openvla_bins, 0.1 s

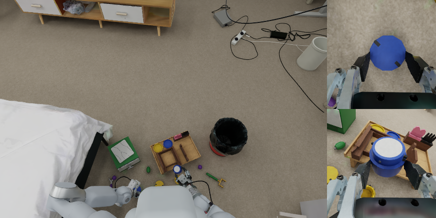R 104 424 1341, -38 -41 83, 77 -64 3, 60. L -197 595 1419, 15 30 94, 84 46 -28, 62. Camera 1562, -1 -50 -87

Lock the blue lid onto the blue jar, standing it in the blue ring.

129 129 128 125 128 120 47 135 120 120 131 133 134 54
